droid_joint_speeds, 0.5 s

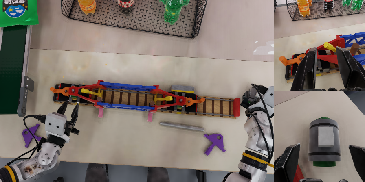R joints -26 -57 -10 26 61 52 -17, 339 -427 57, 61 -36 -71, -52 -85 -2, 69. L joints -33 99 -75 -45 -67 -27 40, 282 171 138, 94 -21 -27, -23 -97 -6, 26. Camera 139 -29 850, 26 1 -97, 3 -100 0

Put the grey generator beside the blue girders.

[-0.02, 0.01, 0.02, 0.04, -0.02, -0.02, 0.01, 0.15, 0.00, 0.00, 0.00, 0.00, 0.00, 0.00, 0.00, 0.68]
